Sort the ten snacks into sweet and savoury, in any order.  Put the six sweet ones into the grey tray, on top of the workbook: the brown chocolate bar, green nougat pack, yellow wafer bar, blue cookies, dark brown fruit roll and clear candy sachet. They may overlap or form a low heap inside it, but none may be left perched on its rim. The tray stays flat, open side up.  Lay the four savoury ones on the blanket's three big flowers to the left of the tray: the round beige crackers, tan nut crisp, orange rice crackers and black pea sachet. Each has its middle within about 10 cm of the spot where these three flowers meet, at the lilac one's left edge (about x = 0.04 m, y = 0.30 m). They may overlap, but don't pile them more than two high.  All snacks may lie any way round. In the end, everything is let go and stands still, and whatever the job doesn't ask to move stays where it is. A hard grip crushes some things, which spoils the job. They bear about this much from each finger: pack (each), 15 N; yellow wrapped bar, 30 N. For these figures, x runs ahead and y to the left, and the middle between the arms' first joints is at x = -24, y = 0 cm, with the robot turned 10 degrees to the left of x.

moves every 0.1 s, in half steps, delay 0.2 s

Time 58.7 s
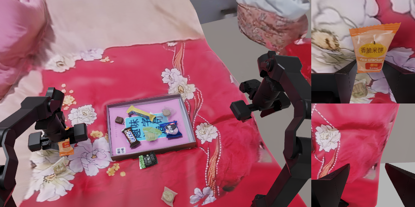C555 R580679359500600498596501528069 L414701342500600496597501524043

L500464500500500500514
L500436500
L533424494
L569428486
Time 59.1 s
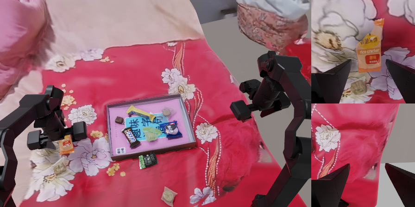C555 R580679359500600498596501528069 L414697343500600496597501524067

L604460482
L617488482
L624504478
L624502478
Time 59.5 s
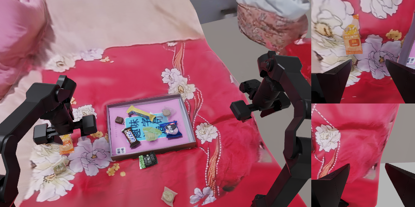C555 R580679359500600498596501528069 L428686340499600496597502524066

L624504478
L624504478500498500500
L624502478
L624502480
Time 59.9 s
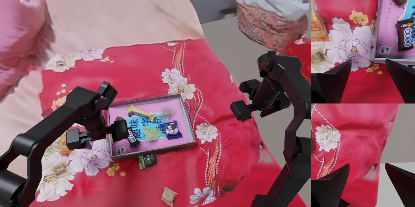C555 R580679359500600498596501528069 L453686336498600496597503524066

L617502480
L613502479500498500500
L589502484
L571502486
